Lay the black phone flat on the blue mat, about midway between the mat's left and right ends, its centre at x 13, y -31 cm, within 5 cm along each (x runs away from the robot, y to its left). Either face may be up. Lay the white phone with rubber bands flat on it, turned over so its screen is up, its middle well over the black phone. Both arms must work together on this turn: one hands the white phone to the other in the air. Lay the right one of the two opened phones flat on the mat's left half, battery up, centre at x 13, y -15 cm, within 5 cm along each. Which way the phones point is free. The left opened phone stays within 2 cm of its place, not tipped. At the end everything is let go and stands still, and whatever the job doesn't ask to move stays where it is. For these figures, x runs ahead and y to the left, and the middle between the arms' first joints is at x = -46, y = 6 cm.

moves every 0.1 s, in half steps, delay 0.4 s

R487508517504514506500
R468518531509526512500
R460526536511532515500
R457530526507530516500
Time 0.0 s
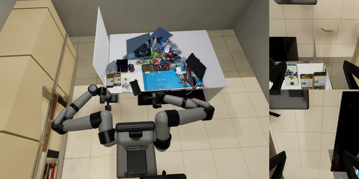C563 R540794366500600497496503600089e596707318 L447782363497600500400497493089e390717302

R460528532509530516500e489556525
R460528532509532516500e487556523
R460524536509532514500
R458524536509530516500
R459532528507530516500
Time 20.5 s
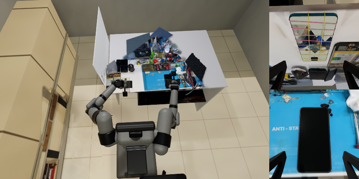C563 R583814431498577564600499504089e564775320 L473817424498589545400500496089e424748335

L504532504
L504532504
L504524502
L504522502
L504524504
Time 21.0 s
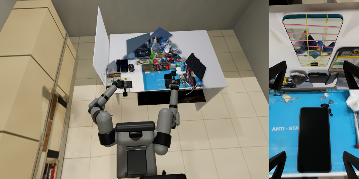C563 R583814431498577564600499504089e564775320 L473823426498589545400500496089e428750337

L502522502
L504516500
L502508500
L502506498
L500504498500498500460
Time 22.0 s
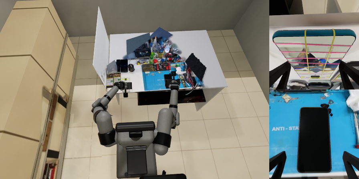C563 R583814431498577564600499504089e564775320 L474831428498589545400500496076e433752338

R492496500500500508500 L500492494
R482492499499500514500 L500480492
R478488501501498518500 L498470496
R472488503501498518500 L498462500
R478490501499500516500 L500462504
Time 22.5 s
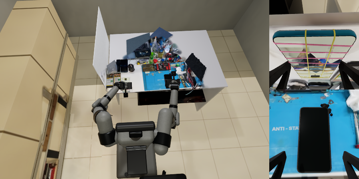C563 R583814431498577564600500504089e564775320 L474831428498589546400500495076e432752338

R474488501499500518500 L504462506502502492490
R472484501501500520500 L506466502503502484490
R470480503501500522500 L506466500503502480490
R472484503501500520500 L504470504503500482490
R472484503501500520500 L506470504503500482490
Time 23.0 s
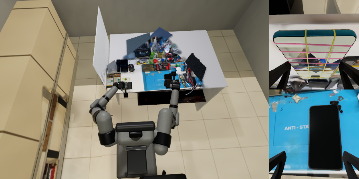C563 R578814429487577563599514504089e563775321 L474827425498590544400501494076e429752336

R470484503501498522500 L512468503503500478490
R468482502501498522500 L514468503503500476490
R474484503501500520500 L508470504505500480490
R472486503499500520500 L510472502505500478490
R470484503499500522500 L514470503503500476490
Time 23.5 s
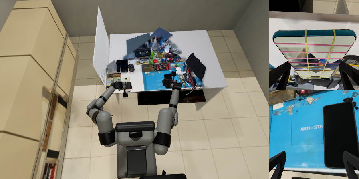C563 R572811429473574562595532503089e560776322 L476822423512589544401515495076e424751333

R468480504501500522500 L514468503503500476490
R472488501501500520500 L512468505503500480490
R470490501499500520500 L514470503505500478490
R470488499499500522500 L516470503505500476490
R468486500499498524500 L516470503503500476490
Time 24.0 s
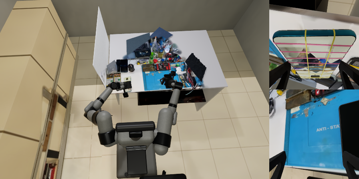C563 R565807429461568562588548503089e558776323 L479818422528585545406533495076e421752330

R472488503499498522500 L514472503503500480490
R472488503499500520500 L516470501505500478490
R470486501499500522500 L518466503505500476490
R466486500499500524500e492500504 L518468501503500476490
R472488501499500520500e496498504 L514472503503500478490
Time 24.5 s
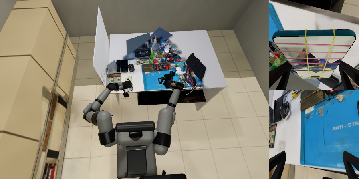C563 R558804428449560562578563503089e555776325 L482815421542579545413549495076e419753328

R478492499499500518500 L516470503505500478490
R476490499499502520500 L518470503505500476490
R468488500499500524500 L518468501505500476490
R468488500499498522500 L516470501503500478490
R472488501499500522500 L518468501505500478490
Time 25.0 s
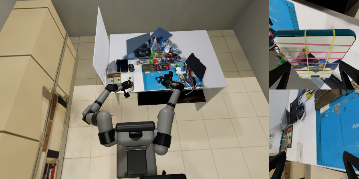C563 R551801428439550561565576503089e552776326 L486811419555570546423564495076e418755325

R472486501499500522500 L518468503505500476490e506518492
R466486500499500524500 L520468501505500474490
R470488501499500522500 L520472499503502478490
R470486501499498522500e490500504 L526470495503502478490
R468486500499498522500e492500504 L524468499503502476490
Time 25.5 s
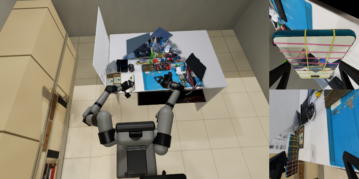C563 R546799427432539561551586502089e548776327 L489807418566559548436576495076e418758323

R472490501499500520500 L522464501505502474490
R476492501499500520500 L520468503505500476490
R470492499497500522500 L518472501503500476490
R470492499497500522500 L518472499503500476490
R468494498497500522500 L518472499503500474490
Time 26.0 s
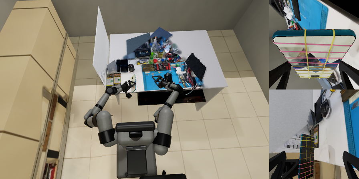C563 R538795426425525561534594502089e544776328 L494804417575546548450587496076e419762321

R472498499497500520500 L516472501503500476490
R472500499497500518500 L516472501503500478490
R474502497497500516500 L516470501503500480490
R474502497497500514500 L514472501503502480490
R476502497497500514500 L514474501503502482490
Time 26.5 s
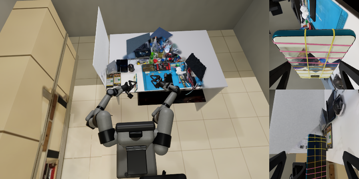C563 R532792426422512561516599502089e541776329 L498800415582530549467594496076e422765319

R478502499497500512500 L510474502505500484490e522520493
R482504499498500510500 L508476502505500486490e522522491
R484504499 L512478501505500488490
R484504499e502508490 L514478499503502488490
R484504499e507508488 L510476502505502488490
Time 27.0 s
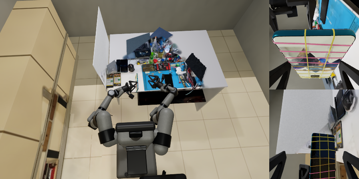C563 R526790426421502561504600501089e537776329 L501798414585519549480598496076e425768319

R486510499 L508476502504502490490
R490512500 L506480504504500492490e518514495
R486504501 L504482502502500492490e520518493
R486502503 L508484502502500492490
R486500503e510508490 L512482499502502492490
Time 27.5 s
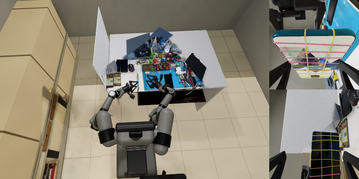C563 R523790425420499560499600501089e536777327 L503796414586512549488599497076e428771317

R486500503e515510487 L508480502504502494490
R490508500 L506480502504502492490
R494512500 L506480502504500492490e520514497
R488504501 L506480502504500492490e524516495
R488500503e512506491 L506484502502500492490
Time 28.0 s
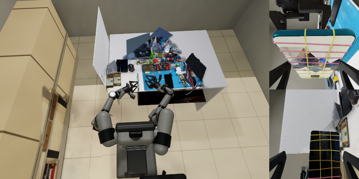C563 R520789425420498560498600501089e535778326 L503796413586508550493600497076e431774315

R486500503e519508487 L510484498502502494490
R492506500 L506482504502502494490
R502510500 L504484504e514506501
L502482504e514506501
L500486506
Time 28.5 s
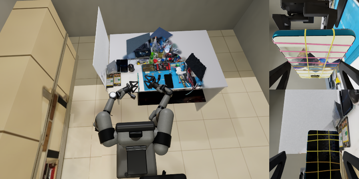C563 R517790425420499560498600500089e536779324 L504794413587504550498600497076e434777314

L504488502
L502486504
L502488504
L502490502
L500494502
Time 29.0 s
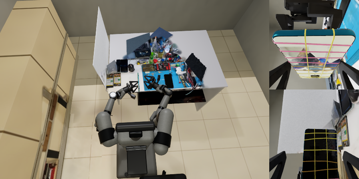C563 R517791425420500560499600500089e538780323 L504794413587501550500600497076e436777314

hold
hold
hold
hold
hold
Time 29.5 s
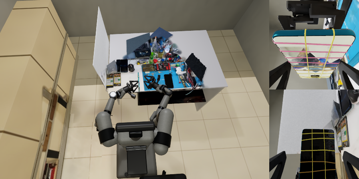C563 R517791425420500561499600499089e538780323 L505792413587501549500600498076e436777315

R478506497
R462510494496500498500
R468510492
R474506495e497508484
R474502497e503510482
R478506493
R490504496
R488500497
R488500497
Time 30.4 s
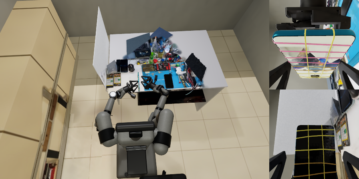C563 R510792425420502560501600498089e535781321 L505792414587501549500600498076e436777315

R486498497
R488500499e506504490
R492500500e510504490
R494500498
R500504498
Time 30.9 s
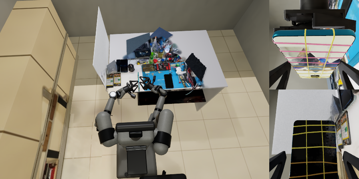C563 R507793424420502560501600498089e534782319 L505792414587501549500600498076e436777315

R498500498
R496500498
R496500500500500500460
R498498500500500502460
R500498500500500502460
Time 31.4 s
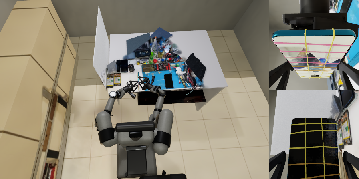C563 R505793424420502560501600498089e535783318 L505792414587501549500600498076e436777315

R500500500500500500460
R500500500500500500460
hold
hold
hold
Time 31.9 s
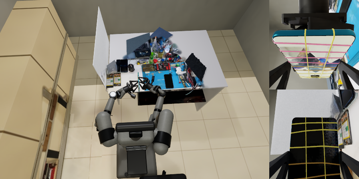C563 R504793424420502560501600498076e535783318 L505793414587501549500600498076e436777315

hold
L500498500502500500516
L500500500502500500516
L500498500500500500515
L500506498
L500508498
L500506498
L500506498
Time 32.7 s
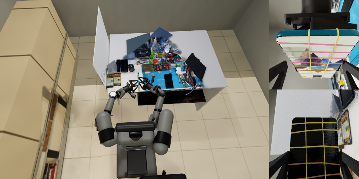C563 R504793424420502560501600498076e535783318 L505791414587500549501600499088e436777315

R512500501500500496490 L490504498496498500500
R524502501500500494490 L480504497494498498500
R534502504500502492490 L472504497492498498500
R536500504500502490490 L470502497492498498500
R530498503501498484490 L478504495486498497500
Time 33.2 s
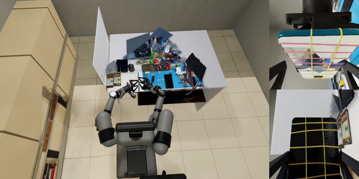C563 R504793423420502560501600497076e535783318 L505791414587501549500600499089e436777315

R532496506503498480490e538496504 L482508497480498495500e503510484
R534494510505500476490e540496504 L484508497478496493500e503510484
R526496507505500480490 L488506499482496493500
R524498507503498482490 L492504500482496493500
R526500509503498478490 L488508499480496495500
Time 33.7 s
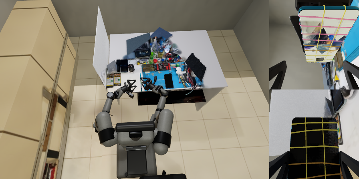C563 R511796424421510561509599496076e538782318 L499791413586503551503599490089e434777312

R529500511503498476490 L486510499478496493500
R522500507503500480490 L488510499482496495500
R520498507503500480490 L488510501482494495500
R522502509503498478490 L486510501480494493500
R527504511503498476490 L484510501478494493500
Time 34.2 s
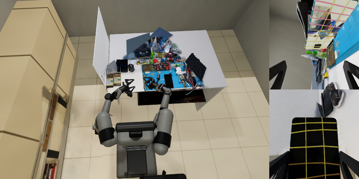C563 R518797425424522561526596497076e545781319 L496791414585505553510596474089e433779309

R525500511505500482490 L488510501484496495500
R521500511505500482490 L488510501484496495500
R521500513503498480490 L486512503480494493500
R527498515505500476490 L484514501478492493500
R523496513505500482490 L490510500482494495500
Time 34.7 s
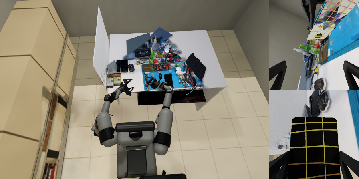C563 R524800426429536560543590498076e550780320 L493793415583509556517590460089e431779307

R522504509503500482490 L488510501482494495500
R523504513503498480490 L486510503480492493500
R527502515503498476490 L484512503478492493500
R523498515505500482490e504492510 L486512501484494493500
R523504513503500482490e500494508 L486510503484494493500
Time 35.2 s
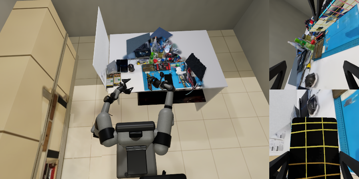C563 R530802428435546561557582499076e554778321 L490794416580513558525581447089e431779304

R521506511503500482490 L484512505480492493500
R525502511503498478490 L484510507480490493500
R519502511503498482490 L486508505484492495500
R523502513503500482490 L488510503484492495500
R525504515503500480490 L486512505482490493500
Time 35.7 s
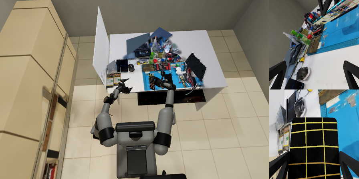C563 R536805430445556561571570500076e557776323 L487796417578517561534570437089e430780302

R527506515503500476490e504492510 L484512505480488491500
R525504511503500480490e498496508 L488510503484492493500
R519502511503498484490 L490508506484492493500
R517500513503498482490 L486508509482488493500
R525504515503498478490 L486508509482488493500
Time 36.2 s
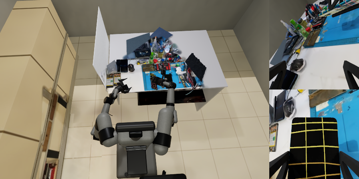C563 R542808432455565561582557501076e560774324 L484798419574522564543558431089e431781301

R527504513503500482490 L490508506486490493500
R527504511503500480490 L488510505486490493500
R525504513503500478490e500494508 L488508507484488491500
R529506515503500476490e498494510 L486508509482486491500
R523502513503500482490 L490506506486490493500
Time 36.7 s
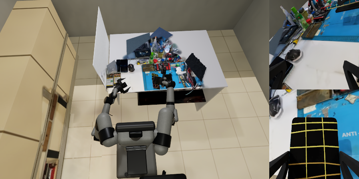C563 R547810434465571561590543502076e561773325 L481800421569528567552546428089e432782299

R519500513503498484490 L490508506486488493500
R521502515503498480490 L486510507484486493500
R533506516503500476490 L486510509484484493500
R527502513503500480490 L488506509488486495500
R525502513503500480490e496496506 L485506511488486495500
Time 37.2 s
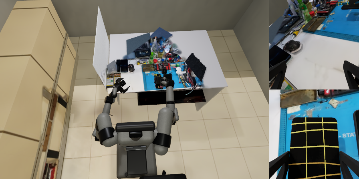C563 R553813436478575562596527502076e562771327 L478802423564533569561533428089e434782299

R529502513503500478490e494498508 L485506511486484493500
R527506515503500478490 L481506513486480493500
R519500515503498484490 L485500511490484496500
R510494510502498490490 L483506513486482495500
R506490508 L477510517482474493500
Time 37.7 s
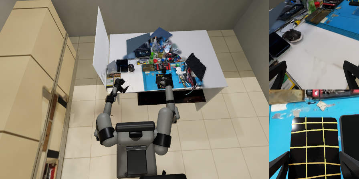C563 R560816438491578562600509503076e564769328 L475805424558540571570520432089e436783300

R506492506 L481504515486478495500
R504492506e492506500 L483504515488478495500
R504492506e490506500 L477508517484474497500
R500494504 L483506515488478497500
R500494502 L481504515490478498500
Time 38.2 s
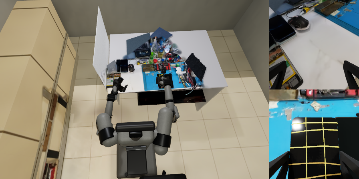C563 R561817439497578562600501504076e563769329 L471808426547548574581508443089e441784302

R502496502 L475514513486474499500
L477516511486476499500
L483508513490478500500
L481510513490478502500
L482512509490480502500
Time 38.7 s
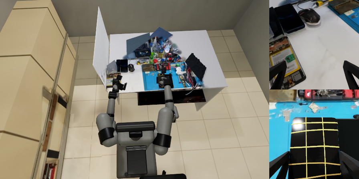C563 R562817440498578563600499504076e562769329 L467809430535554576591500458089e447784306

L484510509492482502500
L484510507492482502500
Re490508498 L488510507492484502500
Re490508498 L488506507494486504500
R496502498 L488506505494486504500
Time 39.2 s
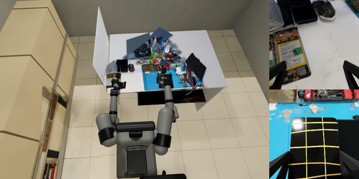C563 R562817440498577563600499504076e562769329 L463812432522561576597497475089e453784311

L488506505494488502500
L488508505494488502500
L488506503496490502500
L492506502496490502500
L488508501496488504500
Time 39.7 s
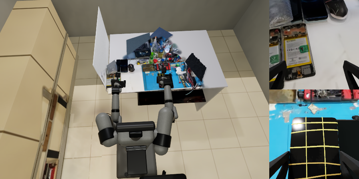C563 R563817440498577563600499504076e561770329 L461813434513565575599497486089e458782314

L488510503494488504500
L490508504494488504500
L490506506494488504500
L492506504496488502500
L490506504496488502500
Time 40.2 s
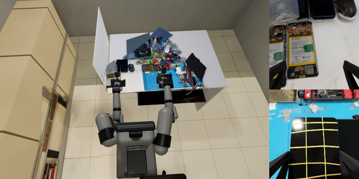C563 R562817440498578563600499504076e561770329 L459814435506568573600497495089e462781317

L492506502496492502500
L496504500
L494502500
L494504498
L494504498
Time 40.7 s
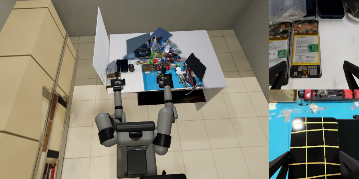C563 R562817440498578563600499504076e561770329 L457815436499570571600498504089e465779320

L496504498
L498502498
hold
hold
hold
R512500503 L497504512
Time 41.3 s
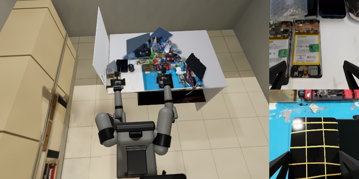C563 R562817440498577563600499504076e561770329 L457815436498571571600499504089e466779320

R522502505 L497508524
R530502507 L499506530
R536502510 L500500532
R526498509 L501498522
R524498509 L499502522
R526500509 L501506526
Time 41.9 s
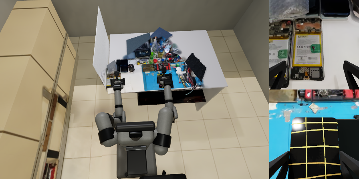C563 R563817440497578563600501504076e561770329 L456818438497572570600499505089e466778323

R533500512 L499506530500500502500
R536500510 L500500534
R528498509 L501496530
R530500509 L501500524
R531504512 L501508522
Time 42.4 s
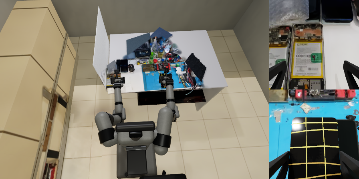C563 R569818442497578562600501504076e563767331 L455820444497572569600499505089e466774328

R536506510 L501512522
R536504510 L501508526
R526500509 L501500520
R522506509 L504502510
R520514509 L504512502
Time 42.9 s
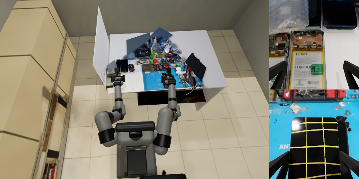C563 R575820443497578562600500504076e565765332 L455822449496572569600500505089e465768334

R522520507 L502520496
R514512505 L502514496
R506510506 L502512498
R502514508 L502518496
R500514504 L502522490
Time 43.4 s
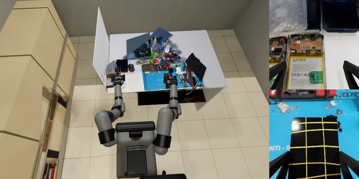C563 R581823444498578563600500504076e566762334 L455825452496572570600500505089e465764338

R502510502 L502518490
R502504504 L505520488
R502502504 L504518490
R502500502502502500515 L502514492
R502498502502502500515 L502510492
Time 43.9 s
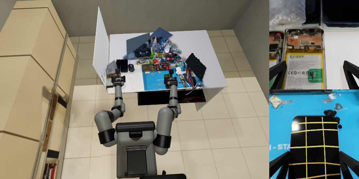C563 R582827444498578562600500504076e565761336 L456829451496572570600500505089e465764338

R502500500502500500514 L502510494
R500502500 L502512494
L502510494
R500504498 L504510494
L502508494
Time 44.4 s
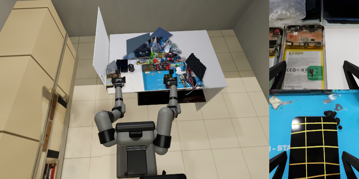C563 R582827445498578563600500503087e565761336 L456830450496571571600500506089e465766337

R500490496 L506508492
R500480494 L510508490
R502474490 L513508489
R505476488 L513508487
R505488488 L511508488
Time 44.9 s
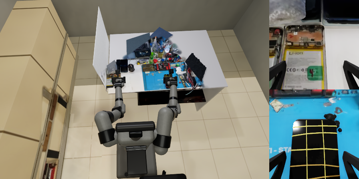C563 R582826446498577564600500504088e565761336 L456830450495570571600500506089e465766336

R505488486 L512508491
R505484482 L513508489
R507478480 L517508489
R507478480 L517508489
R507484482 L514508491
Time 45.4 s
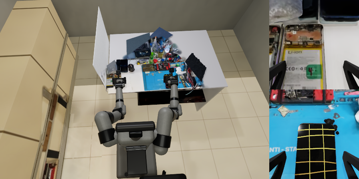C563 R581820445497576565600500505088e567763333 L457830449495570571600501506090e466768334

R505484482 L514506491
R505482478 L516508491
R507478478 L518508491
R507480478 L518508491
R505484480 L516506493
